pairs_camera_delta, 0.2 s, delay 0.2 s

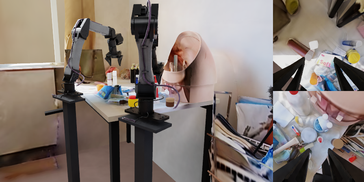R 96 -49 1125, 18 83 53, 89 10 -46, 45. L -162 -203 1625, 10 87 49, 96 5 -28, 71. Camera 305, 0 -98 -20

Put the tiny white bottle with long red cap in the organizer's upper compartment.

R: position x=-2 y=+1 z=-5 rotation rx=-0.3 ry=+0.6 rz=+0.4 grip=-1 | L: position x=-8 y=+1 z=+13 rotation rx=-3.1 ry=-8.8 rz=-0.7 grip=-1
